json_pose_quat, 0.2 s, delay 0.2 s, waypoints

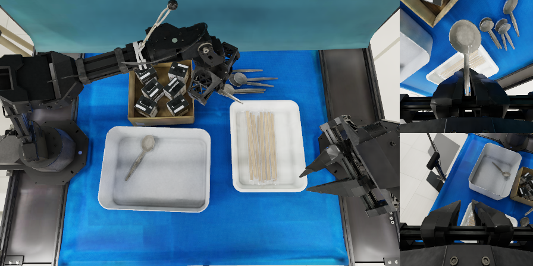R -119 -184 376, -27 67 -69, 93 37 0, 20. L 137 -42 200, -4 -23 -97, 80 -59 11, 8. Camera -157 6 832, 26 1 -96, 0 -100 -1
{"right": {"position": [-0.119, -0.184, 0.376], "rotation": [0.323, -0.516, -0.762, -0.220], "gripper": 0.020}, "left": {"position": [0.137, -0.042, 0.200], "rotation": [0.095, 0.888, 0.444, -0.070], "gripper": 0.008}}

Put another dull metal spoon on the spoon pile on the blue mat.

{"right": {"rotation": [0.325, -0.514, -0.763, -0.217]}, "left": {"position": [0.210, -0.114, 0.157], "rotation": [0.116, 0.712, 0.676, -0.151], "gripper": 0.000}}
